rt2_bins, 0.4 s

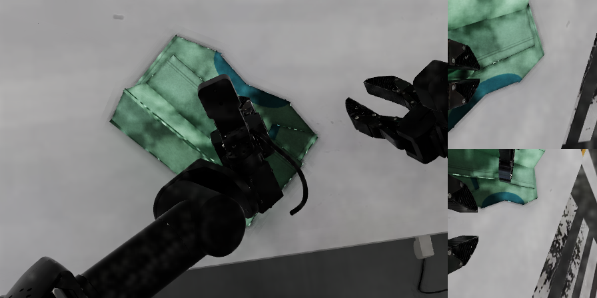R 456 -261 144, 63 43 -64, 56 -83 0, 32. L 508 -70 41, 67 -1 -74, 20 -96 19, 12. Camera 139 8 1161, 26 -4 -96, -17 -99 0

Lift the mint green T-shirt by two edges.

0 128 128 128 128 128 128 170 128 128 128 128 128 128 255
